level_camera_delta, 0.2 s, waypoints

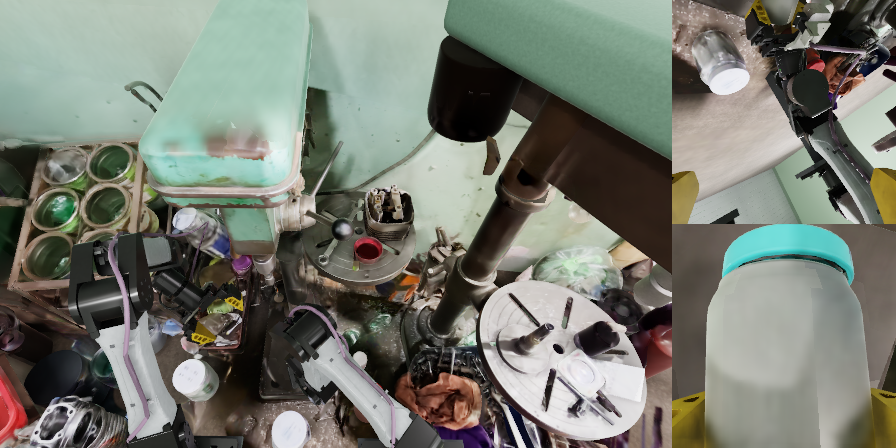R -60 1087 320, -17 86 49, 95 0 33, 77. L -255 797 340, 69 66 -29, 68 -46 58, 94. Camera 1175, 2 77 63, 100 -2 0

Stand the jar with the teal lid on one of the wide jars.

R478433503508491506459 L500500500500500500500
